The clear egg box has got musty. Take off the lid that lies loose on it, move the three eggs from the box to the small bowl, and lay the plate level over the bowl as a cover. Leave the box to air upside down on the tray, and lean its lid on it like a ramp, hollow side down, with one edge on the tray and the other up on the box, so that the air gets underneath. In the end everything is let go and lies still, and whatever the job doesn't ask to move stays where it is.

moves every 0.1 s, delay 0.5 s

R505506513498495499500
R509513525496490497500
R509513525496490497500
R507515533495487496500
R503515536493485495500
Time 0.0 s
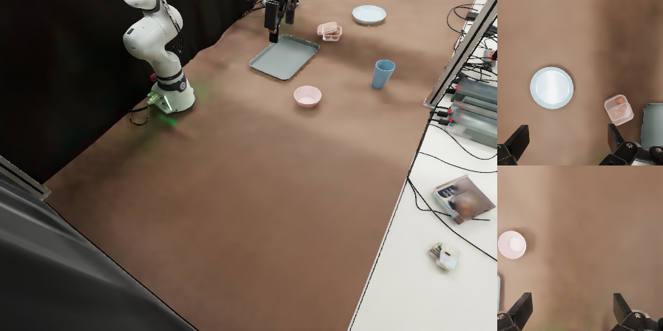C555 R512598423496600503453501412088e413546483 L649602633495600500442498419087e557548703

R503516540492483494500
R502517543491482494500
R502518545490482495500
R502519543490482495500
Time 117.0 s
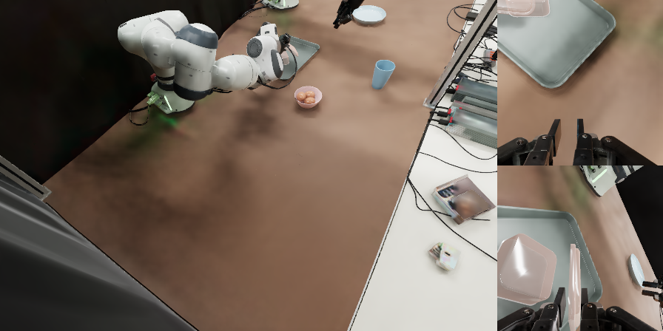C555 R527691558540548578560422518020e449619426 L592688597456589513495483598022e578565681

R501494499e497503498 L542493517509503492500
R501495500e498503498 L534494512507502493500
R501496500 L535494512507502493500
R501498501 L537495513508503493500
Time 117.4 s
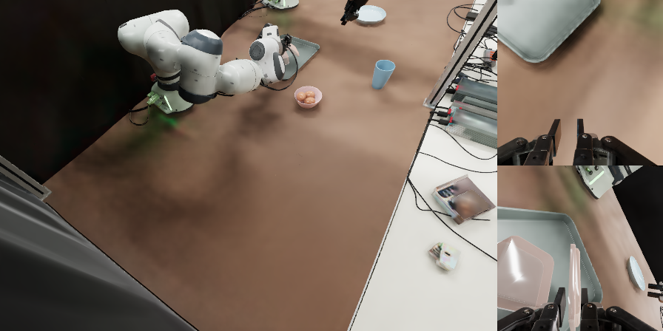C555 R528691559540546579559421516020e450623427 L602688603463591520497477597022e579565681

R501498501 L542495516509504492500
L535495511507503493500
L536497510507503493500
L537498512508503493500
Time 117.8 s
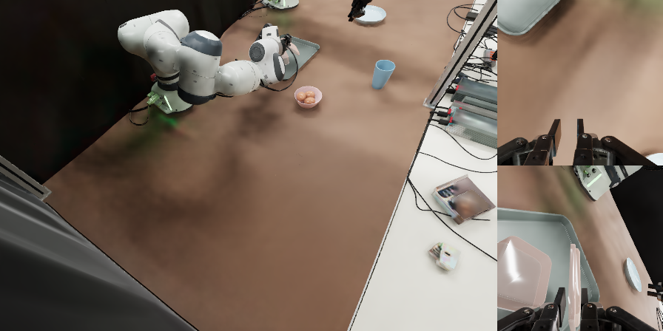C555 R528690559540544580558420515020e450624427 L613687610471592527499472596022e579565682

L542498515509504493500
L535498510508503494500
L536503509508504494500
L538507509508505494500
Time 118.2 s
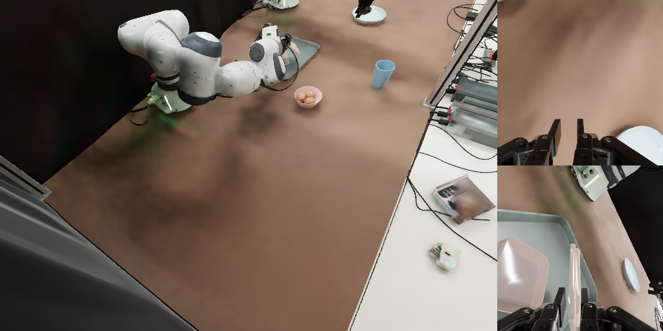C555 R528689559540543581558420514020e450624427 L623687617479592533499466594022e580565682

L541510511508505494500
L535510507507504495500
L532513505506503496500
L527515501506503496500
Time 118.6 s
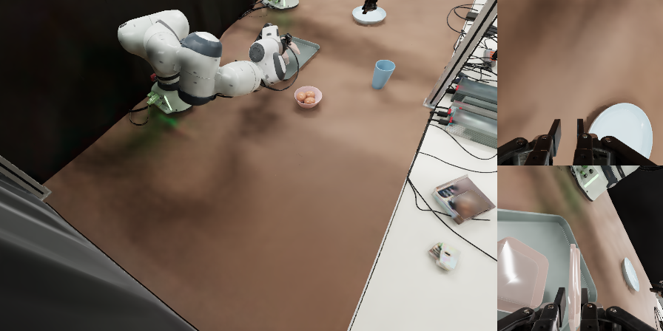C555 R528689559540543580558420514020e450624427 L633686624487591540499460592022e581566682

L525515499505503496500
L522515496504503496500
L520514494503502496500
L519511493503502497500
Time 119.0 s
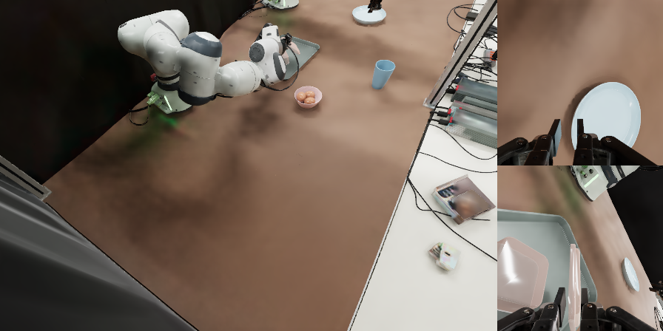C555 R528689559540543580558420514020e450624427 L642689630493589545500455589022e583568681

L518510493503502497500
L517509493502501497500
L517509493502501497500
L517509493502501496500
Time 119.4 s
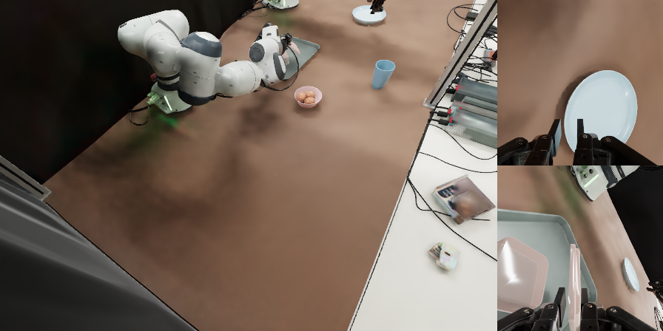C555 R528689559540543580558420514020e450624427 L646692633496587549501451587022e585570680

L515508492502501497500
L513506490502501497500
L511505489502501497500
L510504489
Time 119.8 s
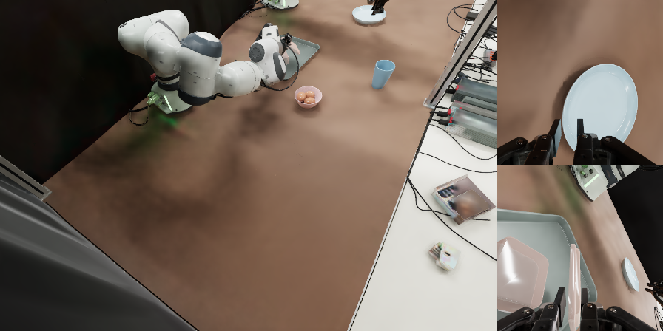C555 R528689559540543580558420514020e450624427 L648694634497587550501450587022e586571680

L510503489
L510503489
L509503490
L507502492
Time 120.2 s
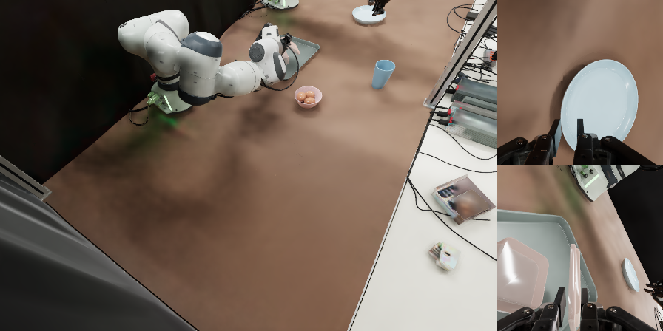C555 R528689559540543581558420514020e450624427 L650695635499586551502449586022e586572679

L504500496
L502498500
L500496503
L499496503
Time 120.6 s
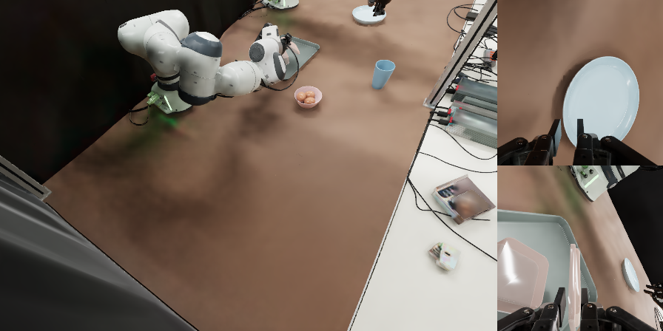C555 R528689559540543581558420514020e450624427 L651696634501586551502449586022e587573678

L498497503
L497498502
L498498502
L498498501
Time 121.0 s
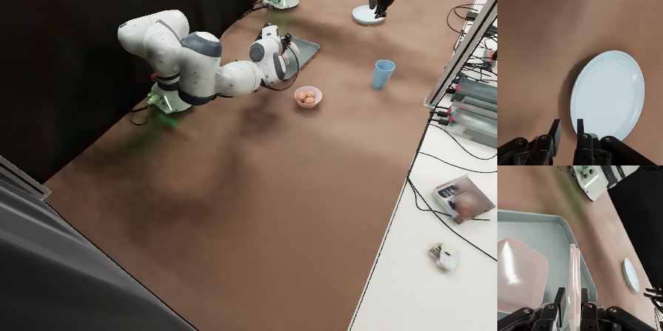C555 R528689559540543581558420514020e450624427 L653697632501586552501448586022e587575676

L498498501
L498498501
L498498501
L498498501
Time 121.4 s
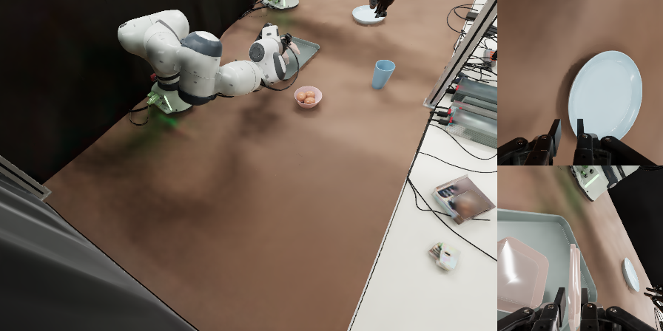C555 R528689559540544580558420514020e450624427 L653697632501585552501448585022e587575676

L498498501
L498498501
L498499502
L498499502
L498500502
L499501502
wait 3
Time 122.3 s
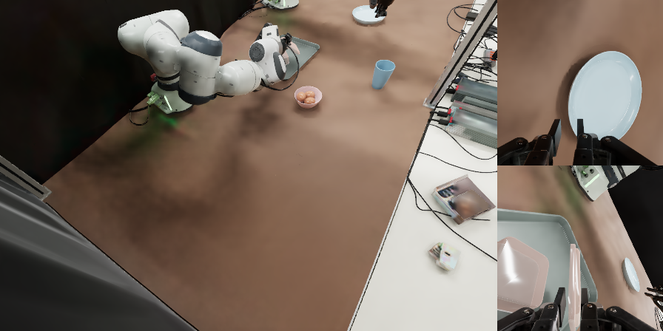C555 R528689559540544580558420514020e450624427 L652696632501585552501448585022e587575676

hold
L501500498
L500501498
L501512503
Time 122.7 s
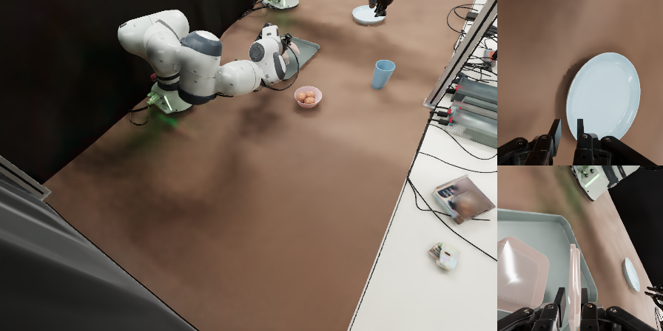C555 R528689559540544580558420514020e450624427 L652696633501585552501448585022e587574676

L501524508
L501524508
R502508505 L502527510
R505514509 L504527509
R507518512500501500490 L505527508
R508516513 L505524506
R507515512 L506522505
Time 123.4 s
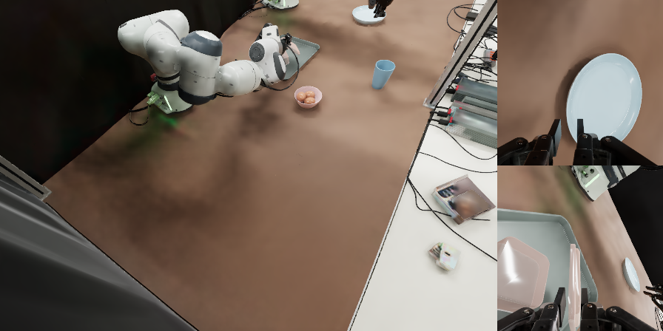C555 R528689559540544580558420514020e450624427 L651699634501585552501448585022e587574677

R506513511503502499490 L506520504
R506513509503502499490 L506518504
R505512508504502499490 L506518503
R505511508504501499490 L506518503
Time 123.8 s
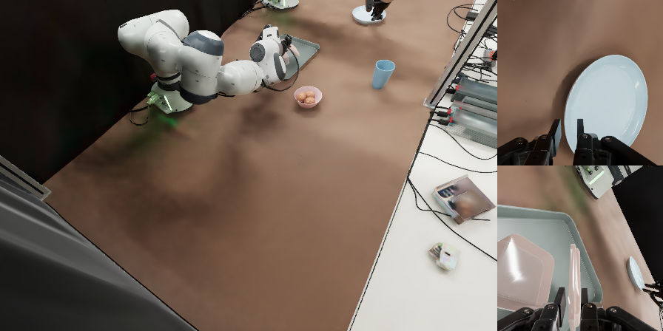C555 R529693560540547579559421517020e452625428 L650704638500586552501448586022e588575677

R505511508504501499490 L506518503
R505510509504501498490 L507517503
R504506509504501498490 L507514502
R503505509503501498490e500523502 L507512501
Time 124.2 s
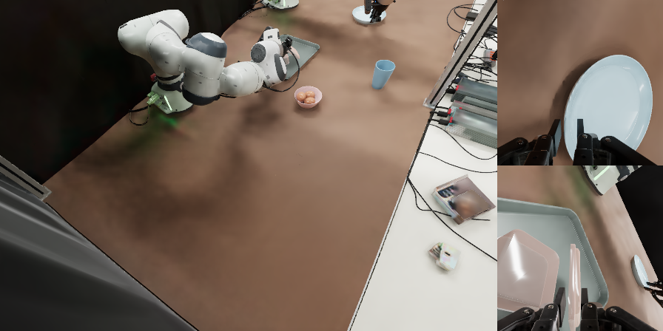C555 R529697561540548578560422517020e453627429 L650707639500586552501448586022e589576677

R503505508503501498490e500521502 L506510500
R503505507503501499490 L506509499
R503504507503501499490 L506509499
R503504507 L505509499
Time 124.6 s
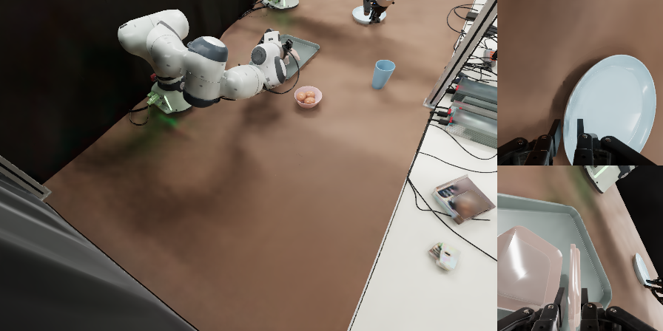C555 R530699561540547579560422516020e453630429 L650709640500586552501448586022e590576677

R503504507 L504507498
R503504507 L503504497
R502503506 L503500496
R501502504 L503498496
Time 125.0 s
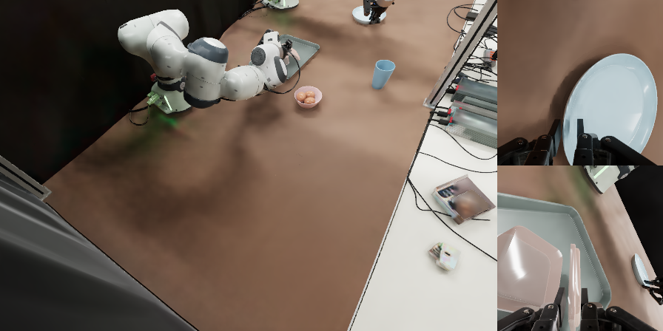C555 R530699562541546579559421516020e453631429 L651710641501586552501448586022e590577677

R500501503 L502497497
L500498499
hold
L498499502
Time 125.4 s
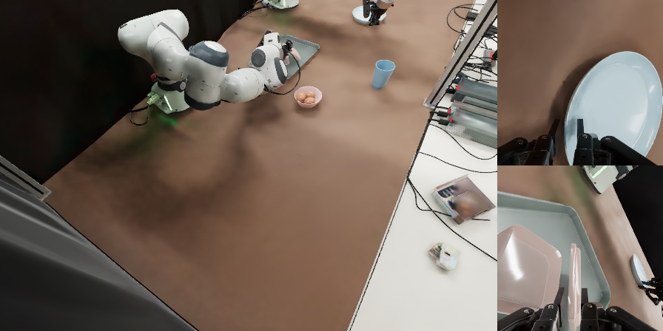C555 R530700563541544579559420514020e453634430 L651713641501586552501448586022e591578677

L499499503
L499499503
L499499502
hold
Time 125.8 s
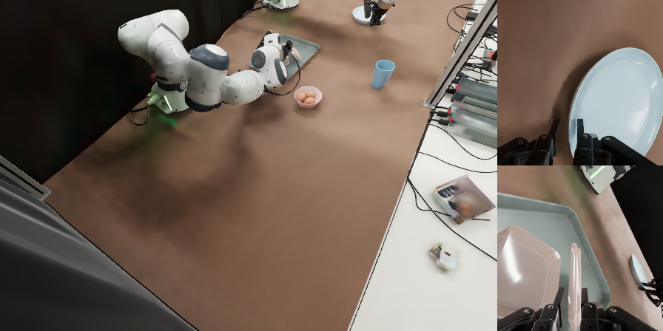C555 R531700563542544580559420513020e453636430 L652712640501586551501449586022e591578677

hold
hold
hold
hold
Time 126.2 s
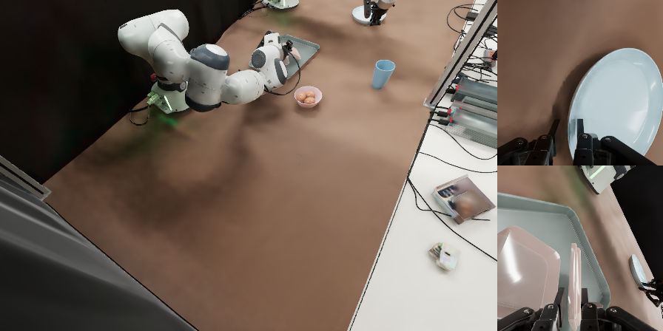C555 R531700564542544580559420513020e453636430 L652712640501585552501448585022e591578676

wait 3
R500498499500500500514 L499500500499500501478
R501496499500500500510 L499500500499500501478
R501496499500500500510 L499500500499500501480
R501496499500500500506 L499500499499500501492
R498498499 L499500499499500501492
R498497500 L499500499499500501492
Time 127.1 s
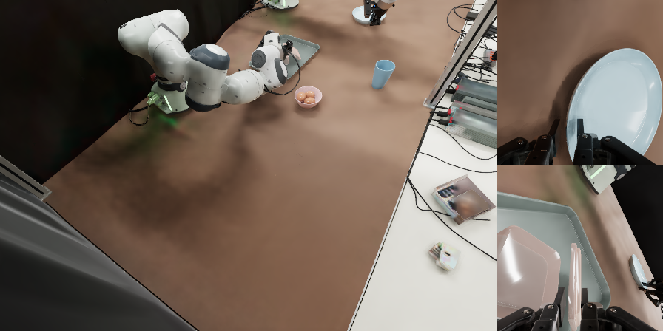C555 R531700564542544580559420513020e453636430 L652712640501585552501448585020e591578676

R493497492498499502500 L498486498499499501492
R489497485495499504500 L498472498
R485494477492499506500 L495459495499496501492
R481491469490499507500 L491448493499493501492
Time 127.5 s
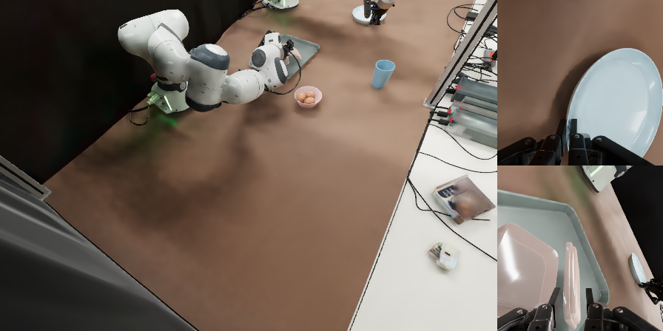C555 R532700564542544579558420514030e453635430 L652712640501585552501448585008e591578676

R481489466489499507500 L488448493499492501492
R478472460487500508500 L482448485499487501492
R474456456486500510500 L475449478499483501492
R472453452486502509500 L472463473500480501492
R472458448485503506500 L472475470500480500492
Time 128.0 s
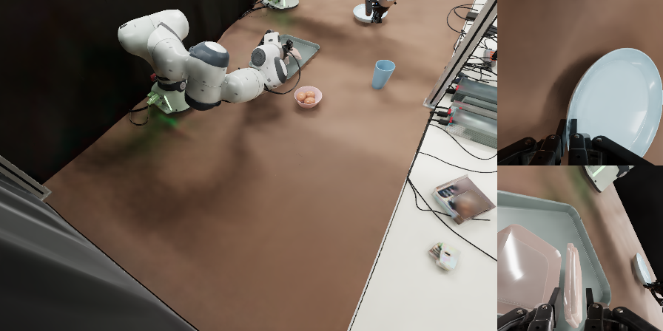C555 R530700562541548578560421516030e453629430 L652705638500585552499448585008e589576677

R473464446485505504500 L473487469500480500492
R478473459490505504500 L480495476500485500492
R478479459493506503500 L481500476500484501492
R479482460495507501500 L481502474501483501492
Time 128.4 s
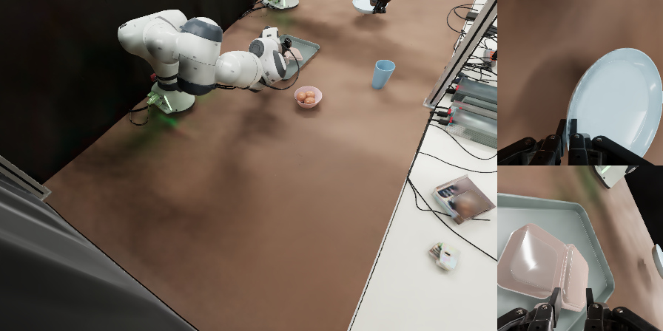C555 R526692553538556573563426523030e450609430 L648691633493586551488449585008e586573678

R480481457495508500500 L478502470501481501492
R485483464497507500500 L482502474501484501492
R484484461495506499500 L481502472500484501492
R484486460494506498500 L480501471500483501492
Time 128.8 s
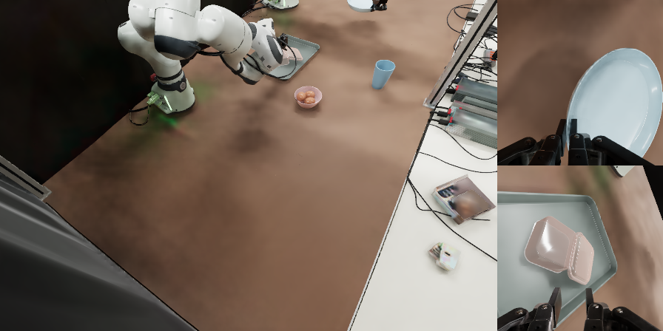C555 R520686539540567563565431531030e440585434 L641687625486586549475449582008e585573676

R483485456492506497500e452469509 L478500468500481501492
R485486463493505497500 L482499474500485501492
R484487461493505498500 L482500473501485501492
R483487459493505498500 L480500471501483501492
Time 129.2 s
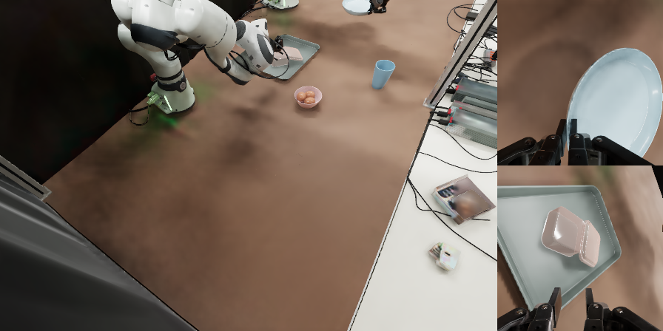C555 R515683528544568558568432528030e429578432 L636687618479586547463449578008e586576673

R483486456492506498500 L477500468501481501492
R486487463493504498500 L481500473500484501492
R484488461493505498500 L481500472500484501492
R483488460493504498500 L480499471501483501492
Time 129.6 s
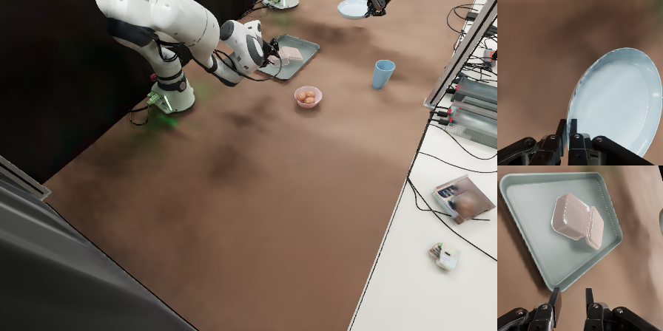C555 R511681517550570552567431528030e417573431 L632687611473586543453449572008e587579670

R482486456493505498500 L478499468501481501492
R485488464494504498500 L481499473501485501492
R484487463494503498500 L480499472501485501492
R483487463494503498500 L479499471500483502492
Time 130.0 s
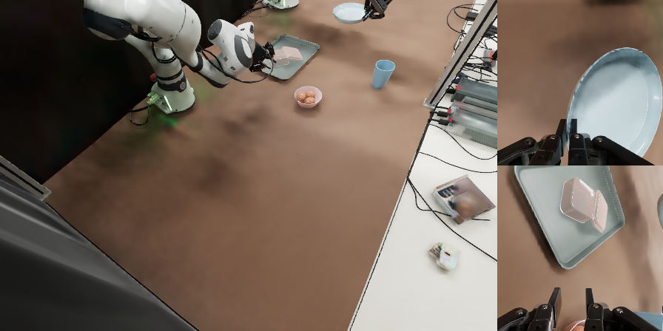C555 R507678506555571544567431528030e404569433 L626687604467586538443449564008e587582668

R482485459494504498500 L477499467500481502492
R485487466496503499500 L482499473500485501492
R483487464496503499500 L482500470500484501492
R483487463495503499500 L480501467500483500492
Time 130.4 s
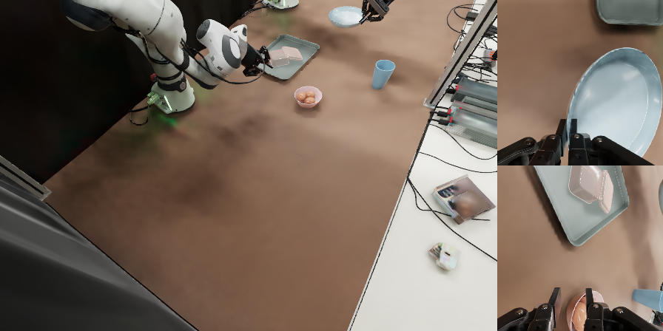C555 R502677494559573535567432528030e393565438 L621687596462586533434449555008e587583666

R482486458494503498500 L477501463499481500492
R485487466496502498500 L482502468499484500492
R484487465496503498500 L481502467499484500492
R484486463496503498500 L481501466499483501492
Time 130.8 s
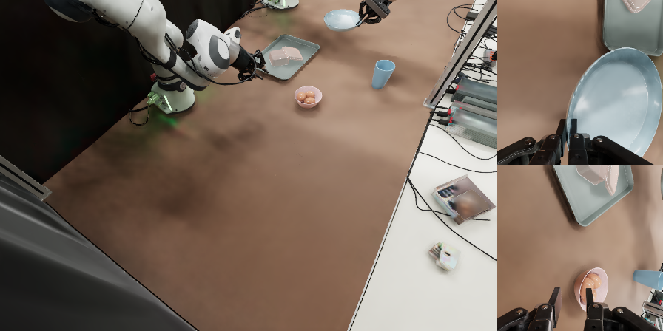C555 R498675483563573527567432528030e383562444 L616686589457586528427448545008e586585664

R483484459495503498500 L478501462499481501492
R486485467496502498500 L482501468499484501492
R485485465496503498500 L482501467499483500492
R485485463496503498500 L480501465499482500492
